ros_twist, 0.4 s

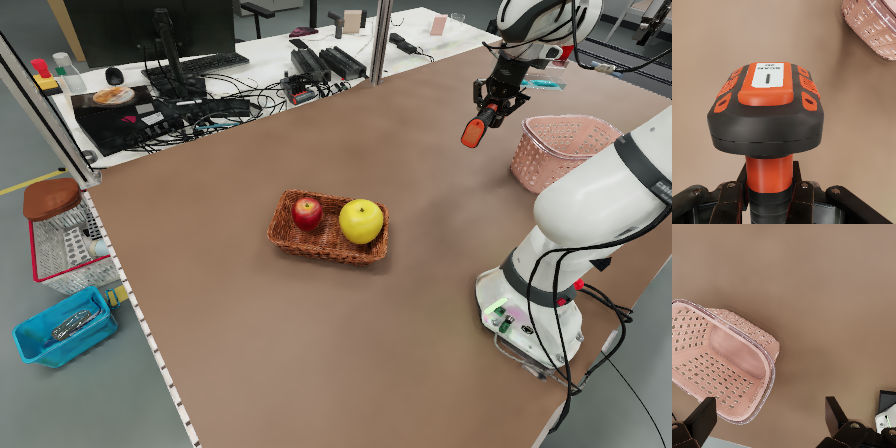R 231 -289 370, -11 31 -95, -3 -95 -31, 88. L 346 240 224, 2 1 -100, -98 -22 -2, 34. Camera 2 1096 671, 48 -46 -75, -63 -77 8

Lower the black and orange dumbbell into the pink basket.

right_twist: {linear: {x: 0.000, y: 0.000, z: 0.000}, angular: {x: 0.00, y: 0.00, z: 0.00}}
right_gripper: {position: 0.088}
left_twist: {linear: {x: -0.069, y: -0.124, z: 0.030}, angular: {x: -0.01, y: 0.00, z: -0.32}}
left_gripper: {position: 0.000}
